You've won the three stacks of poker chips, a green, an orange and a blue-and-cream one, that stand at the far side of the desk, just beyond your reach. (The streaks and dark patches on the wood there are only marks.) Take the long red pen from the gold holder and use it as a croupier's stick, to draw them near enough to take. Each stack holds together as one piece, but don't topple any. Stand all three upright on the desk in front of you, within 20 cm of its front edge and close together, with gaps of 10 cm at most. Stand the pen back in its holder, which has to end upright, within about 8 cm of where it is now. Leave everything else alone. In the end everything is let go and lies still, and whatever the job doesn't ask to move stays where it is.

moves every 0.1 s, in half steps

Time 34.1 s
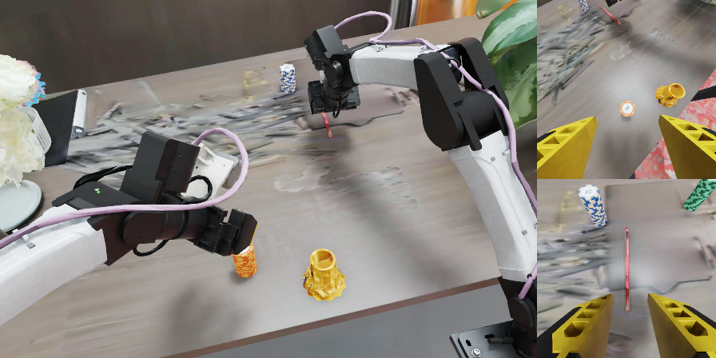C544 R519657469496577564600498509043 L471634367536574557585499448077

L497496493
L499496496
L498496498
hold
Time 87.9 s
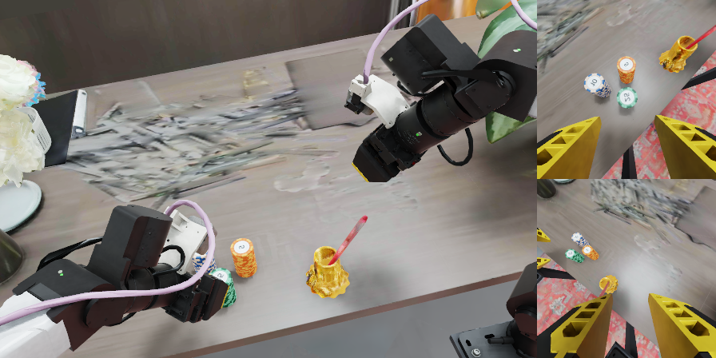C544 R525617377455580539566500575045 L460646349534576555586499448070

L494406489504500499511
L502422502509500495500
L498462500
L496488497
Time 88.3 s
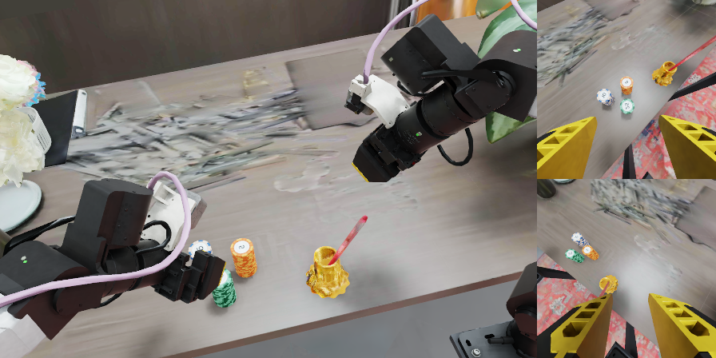C544 R525617377455580539566500575045 L461633350537571560585499448077

L495498495
L495498495
L497496495
L496496497
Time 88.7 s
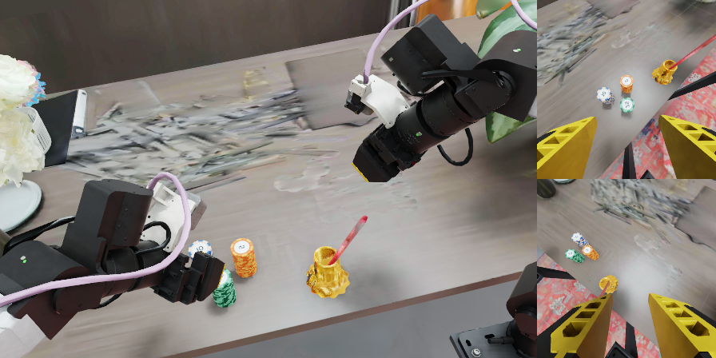C544 R525617377455580539566500575045 L461633350537572559585499448077

L496496497
hold
hold
hold
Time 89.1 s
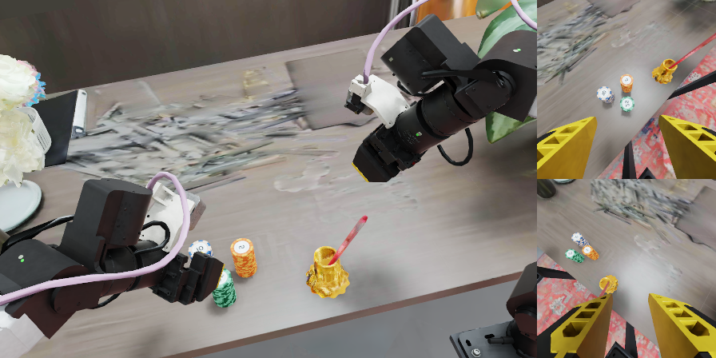C544 R525617377455580539566500575045 L460633349537572559585499448077

hold
hold
hold
hold
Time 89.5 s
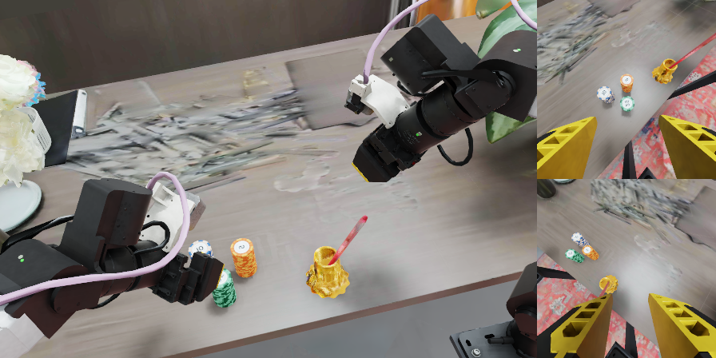C544 R525617377455580539566500575045 L460633349536572559585499448077

hold
hold
hold
hold
